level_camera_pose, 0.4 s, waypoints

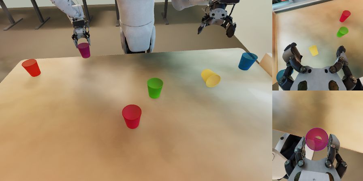R -352 473 898, 25 59 -76, -95 1 -31, 77. L 330 302 637, -21 54 -82, -97 1 26, 120. Camera 552, -2 70 71, 100 3 0
R412618475525559424405501469077 L583576409479554418403501526120

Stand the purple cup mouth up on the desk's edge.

R411619475525560424405501469120
